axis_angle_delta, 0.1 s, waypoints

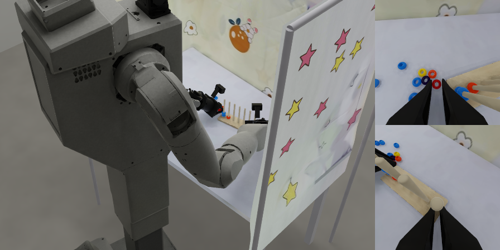R 617 110 28, 38 64 -67, 86 -52 -1, 10. L 565 297 16, 74 6 -67, 8 -100 0, 21. Base. Camera -471 -1095 1563, 38 62 -69, 85 -53 0

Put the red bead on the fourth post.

right position: -0.5 -0.8 2.0; rotation: -0.34 0.69 0.64 0.6; gripper: 2.0
left position: 0.0 0.0 2.0; rotation: -0.02 0.57 -0.82 0.6; gripper: 1.5
base: -0.1 0.0 0.0
